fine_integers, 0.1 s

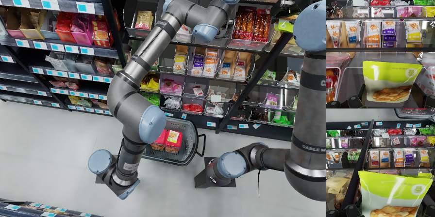R 359 -380 1387, 48 -6 -88, 14 99 1, 77. L 584 -220 1184, 52 -8 -85, 14 99 -1, 75. Camera -171 -4 1775, 47 2 -88, 3 -100 -1
35926,-38016,138699,1903,26328,-367,7700,58413,-21966,118352,1763,25823,-618,7454

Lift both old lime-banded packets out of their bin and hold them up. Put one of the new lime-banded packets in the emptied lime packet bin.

35943,-38015,138687,1904,26323,-365,7621,60136,-22382,118052,1761,25521,-583,7388
